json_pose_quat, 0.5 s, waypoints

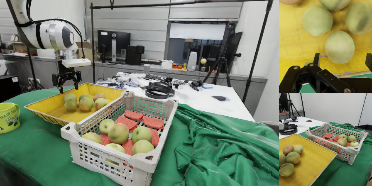R 573 326 97, 0 -1 -100, -99 10 0, 82. Camera 93 -297 357, 86 38 -34, 42 -91 5
{"arm": {"position": [0.573, 0.326, 0.097], "rotation": [0.004, 0.670, -0.742, 0.001], "gripper": 0.082}}

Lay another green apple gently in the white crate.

{"arm": {"position": [0.570, 0.324, 0.062]}}
